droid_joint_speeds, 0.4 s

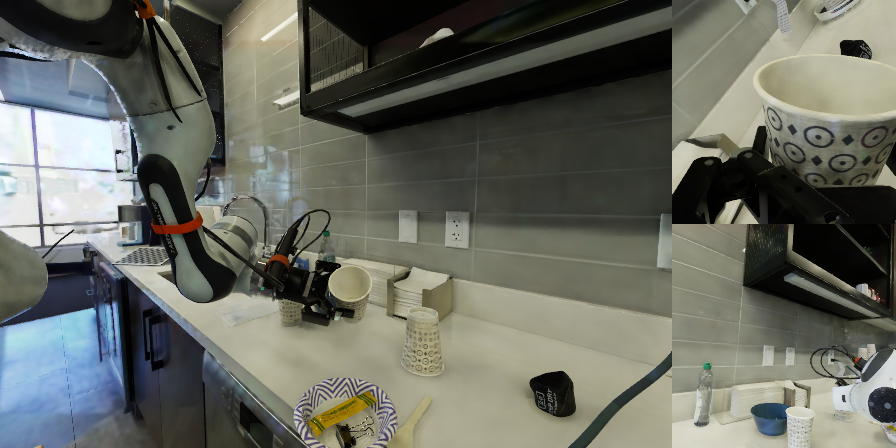R joints -54 12 64 -145 -115 104 7, 561 -105 143, 62 -76 -18, -69 -41 -60, 75. Camera 118 -462 346, 73 68 -8, 68 -73 0

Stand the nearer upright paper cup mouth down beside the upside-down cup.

[0.02, 0.29, -0.08, 0.28, -0.14, 0.02, 1.58, 0.09]
